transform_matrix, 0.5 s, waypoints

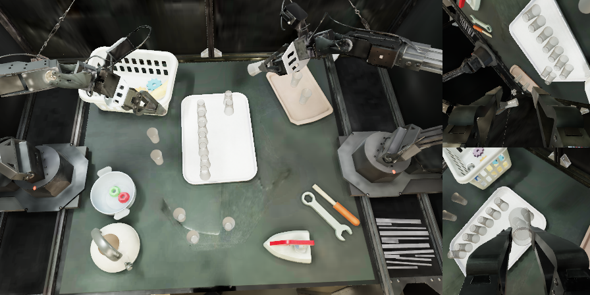R 214 -143 225, 32 69 -65, 72 -62 -31, 25. L 73 127 252, 2 -79 -62, 58 51 -63, 52. Camera -295 -3 842, 41 -2 -91, -5 -100 0
right matrix: 0.621 0.717 0.315 0.214 0.369 -0.623 0.690 -0.143 0.691 -0.312 -0.651 0.225; gripper: 0.025
left matrix: -0.813 0.582 0.022 0.073 0.346 0.513 -0.786 0.127 -0.469 -0.631 -0.618 0.252; gripper: 0.052

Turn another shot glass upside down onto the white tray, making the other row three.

right matrix: 0.888 0.296 0.352 0.180 0.204 -0.939 0.276 -0.090 0.413 -0.173 -0.894 0.157; gripper: 0.020
left matrix: -0.557 0.818 0.143 -0.089 0.671 0.545 -0.503 0.148 -0.489 -0.184 -0.853 0.166
